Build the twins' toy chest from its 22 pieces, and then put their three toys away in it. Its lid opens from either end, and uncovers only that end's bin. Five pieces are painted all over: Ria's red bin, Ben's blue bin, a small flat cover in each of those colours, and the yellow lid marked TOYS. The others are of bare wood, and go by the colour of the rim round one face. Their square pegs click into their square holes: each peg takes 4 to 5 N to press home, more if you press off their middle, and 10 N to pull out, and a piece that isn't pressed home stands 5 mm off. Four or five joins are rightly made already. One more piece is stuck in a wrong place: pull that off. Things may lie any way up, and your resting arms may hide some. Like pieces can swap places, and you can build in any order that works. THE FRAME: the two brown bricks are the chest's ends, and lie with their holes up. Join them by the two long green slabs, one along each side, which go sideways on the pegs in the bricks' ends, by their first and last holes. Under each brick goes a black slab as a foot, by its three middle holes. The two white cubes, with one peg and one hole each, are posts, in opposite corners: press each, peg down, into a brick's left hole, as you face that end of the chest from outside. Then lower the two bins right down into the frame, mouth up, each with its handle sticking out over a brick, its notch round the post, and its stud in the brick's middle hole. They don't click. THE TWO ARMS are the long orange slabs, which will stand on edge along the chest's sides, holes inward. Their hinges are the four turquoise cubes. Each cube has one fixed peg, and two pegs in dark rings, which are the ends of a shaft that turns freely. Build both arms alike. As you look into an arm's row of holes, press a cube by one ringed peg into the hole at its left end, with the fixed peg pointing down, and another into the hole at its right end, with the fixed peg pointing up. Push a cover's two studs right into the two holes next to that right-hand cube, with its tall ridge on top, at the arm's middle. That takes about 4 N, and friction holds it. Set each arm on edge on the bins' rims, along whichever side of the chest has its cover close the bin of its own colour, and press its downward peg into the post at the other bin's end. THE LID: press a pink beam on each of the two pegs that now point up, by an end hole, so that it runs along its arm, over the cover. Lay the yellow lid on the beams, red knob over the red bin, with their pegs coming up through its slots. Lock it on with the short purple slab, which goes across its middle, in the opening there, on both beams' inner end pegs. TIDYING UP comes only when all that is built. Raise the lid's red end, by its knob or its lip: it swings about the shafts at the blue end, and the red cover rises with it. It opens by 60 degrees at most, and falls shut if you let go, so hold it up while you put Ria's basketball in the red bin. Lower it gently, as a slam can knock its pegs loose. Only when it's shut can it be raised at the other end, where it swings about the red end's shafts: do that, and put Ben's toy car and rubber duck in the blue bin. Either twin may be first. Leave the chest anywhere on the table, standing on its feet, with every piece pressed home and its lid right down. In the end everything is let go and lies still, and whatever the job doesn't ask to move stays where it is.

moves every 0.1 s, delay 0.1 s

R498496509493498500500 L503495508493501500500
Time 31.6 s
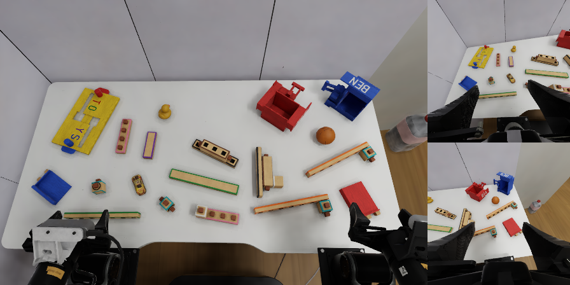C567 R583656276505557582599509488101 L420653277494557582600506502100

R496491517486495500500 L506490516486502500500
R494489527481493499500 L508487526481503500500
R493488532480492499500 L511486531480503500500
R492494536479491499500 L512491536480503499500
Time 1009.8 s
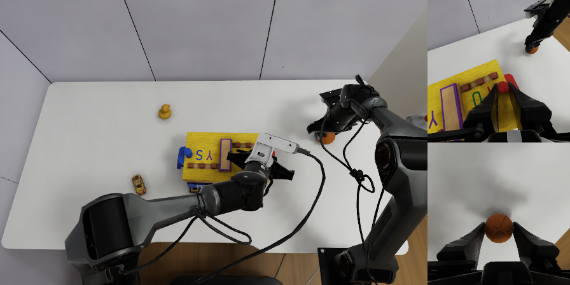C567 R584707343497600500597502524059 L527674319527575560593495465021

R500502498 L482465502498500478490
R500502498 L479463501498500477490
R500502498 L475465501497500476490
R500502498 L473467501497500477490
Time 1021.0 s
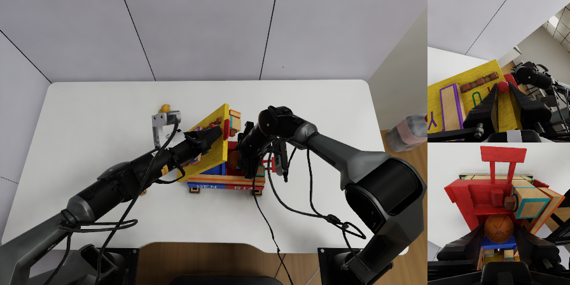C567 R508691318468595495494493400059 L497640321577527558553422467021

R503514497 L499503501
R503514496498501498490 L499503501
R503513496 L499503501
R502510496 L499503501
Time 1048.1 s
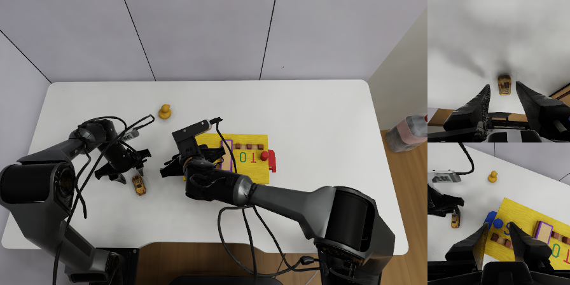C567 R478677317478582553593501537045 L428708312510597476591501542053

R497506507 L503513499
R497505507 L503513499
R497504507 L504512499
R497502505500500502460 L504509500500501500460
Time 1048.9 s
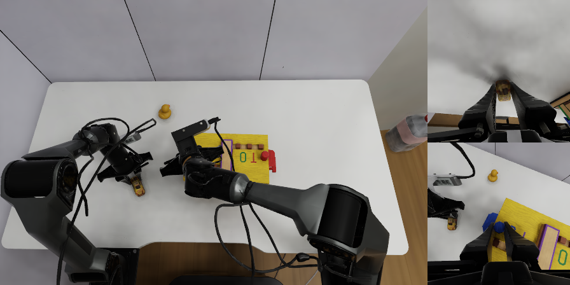C567 R477680319478582553593501538022 L428712311509597476591501541029

R499498502500500502480 L503505500500500499473
R499499502 L503504500
R499499503 L502504500
R499499503 L502505500
R499499502 L502505501
R499498502 L502504501
R499499503 L502504500
R499499503 L502505500
R499498502 L502505501
R499499502 L502504501
R499499502 L502504500
R499499502 L502505500
R499498502 L502505501
R499498503 L502505501
R499499502 L502504500
R499499502 L502504500
R499499502 L502505501
R499499502 L502505501
R499499502 L502504501
R499499502 L502504501
R499499501 L502504501
L502505500
L502505500
L502504500
L502504500
L502504499
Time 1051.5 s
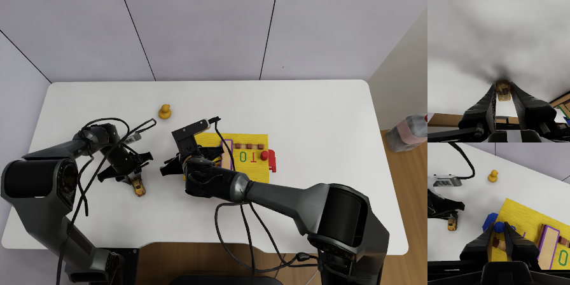C567 R477680319477582553593502538022 L428712311510597476591501541029

L502504500
L502504500
R501497499500500502490 L501504500
R503495497500500503490 L501504500
R505488496500500506490 L502504500
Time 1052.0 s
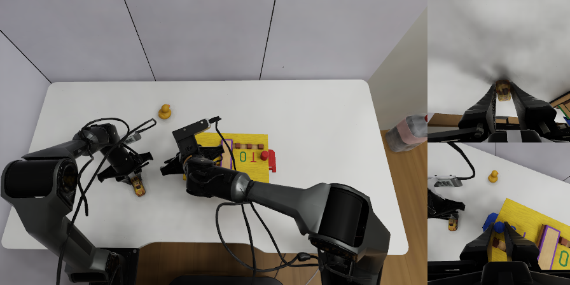C567 R477680319476581553592503538022 L428712311510597476591501541029

R506483496500501509490 L501504500
R510476496501501514490 L501504500
R513470496501501518490 L502504500
R518466496501501521490 L502504500
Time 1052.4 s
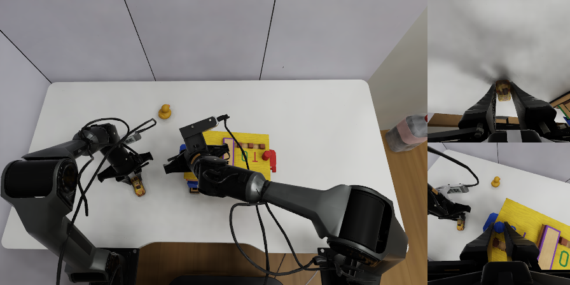C567 R478673319466577553591514539022 L428712311510597476591501541029

R521465498501501522490 L501504500
R524467498501501523490 L501504500
R527468498500501523490 L502504500
R529470498500501524490 L502504500
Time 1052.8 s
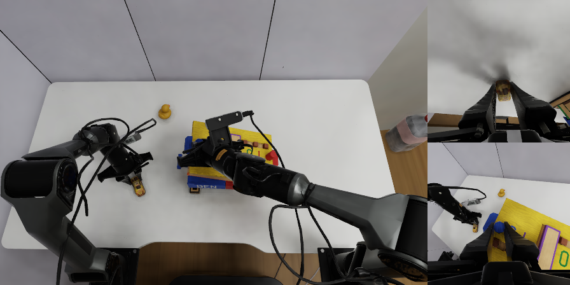C567 R484661318447565554584536540022 L428712311510597476591501541029

R531472498500501524490 L501504500
R533476497500501523490 L501504500
R531481497499501521490 L502504500
R524488498498501515490 L502504500
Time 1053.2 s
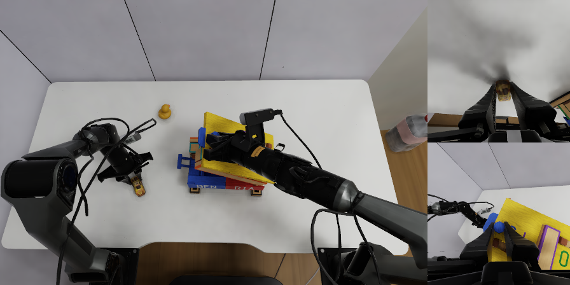C567 R493650318431546555571557541022 L428712311510597476591501541029

R520492498497500513490 L501504500
R518495499497500511490 L501504500
R517495499497500510490 L502504500
R513498499497501507490 L501504500
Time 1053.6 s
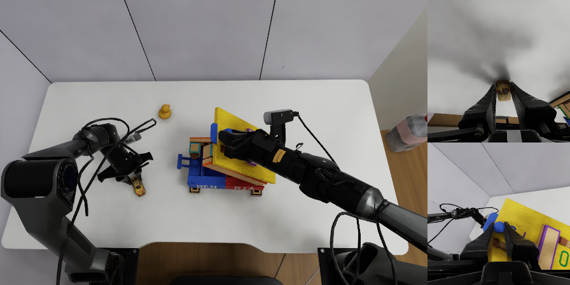C567 R500646318424534555561567542022 L428712311510597476591501541029

R511499500497502506490 L501504500
R510500500497502506490 L502504500
R510500500498502505490 L501504500
R510500500498502505490 L501504500
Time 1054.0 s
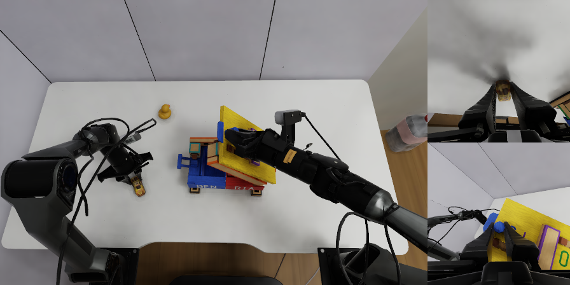C567 R503644317421529555556572542022 L428712311510597476591501541029

R510500500498502505490 L502504500
R510501500498502505490 L502504500
R507501501497502503490 L501504500
R504503501497502502490 L501504500
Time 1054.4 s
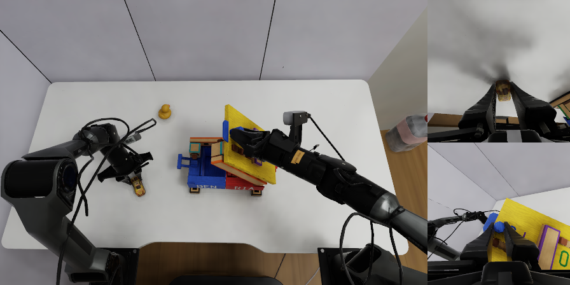C567 R505643317420524555551574542022 L428712311510597476591501541029

R502503501497502501490 L501504500
R502503501497502500490 L502504500
R502504501497502500490 L502504500
R502504501497502500490 L501504499
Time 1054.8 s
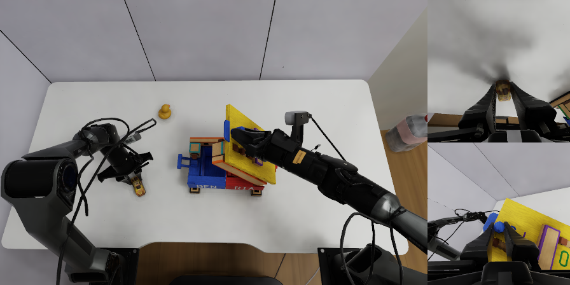C567 R506643317420524555551575542022 L428712311510597476591501541029

R502504501497502500490 L501504499
R501504501497502500490 L501504499
R501504501497502500490 L501504499
R502504501497502500490 L501504499
R502504501497502500490 L501504499
R501504501497502500490 L501503500
R501504501497502500490 L501503500
R501504501497502500490 L501503499
R501504501497502500490 L501503499
R501504501497502500490 L501503499
R501504501497502500490 L501504499
R502504502498502500490 L501503499
R502503502498502500490 L501503500
R502503502498502500490 L501503499
R502503502 L501503499
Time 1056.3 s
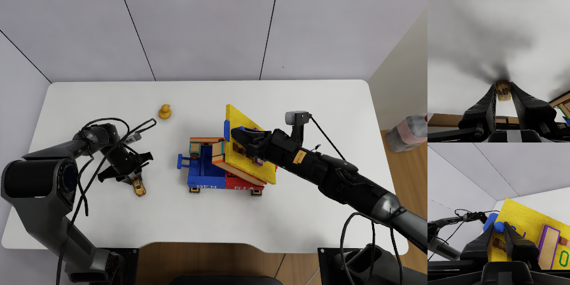C567 R506643317420524555551575542022 L429712311510597476591501542029

R502504502 L501503499
R502503502 L501503500
R502503501 L501503500
R502503501 L501503499
R502503502 L502489501
R502504502 L503475502501501500490
R502503502 L512464514508503497490
R502503502 L522455525515504495490
R502504501 L530454531519505492490
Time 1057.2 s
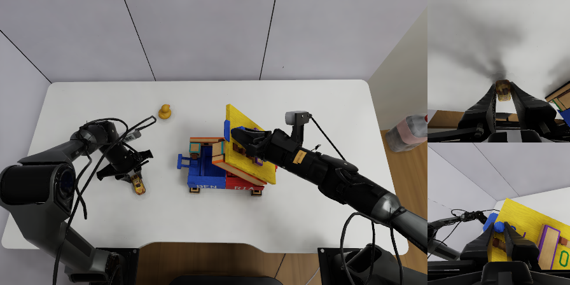C567 R506643317420523555551575542022 L430706313511597480592498540029

R502503501 L536455530520506490490
R502503502 L539456527519508489490
R502504502 L542456526520508488490
R502504502 L546456522520509487490
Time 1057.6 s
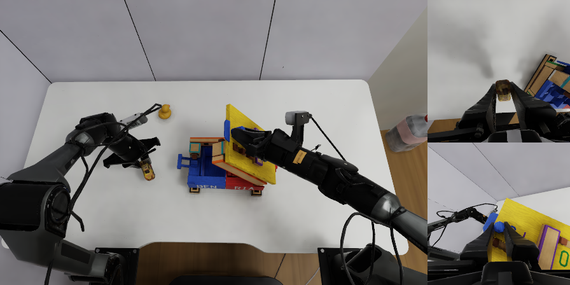C567 R506643317420523555551575542022 L441695321520598497593482532029

R502503501 L549456519520509486490
R502503501 L548460513517509487490
R502504502 L546463509515509487490
R502503502 L539467507513507489490
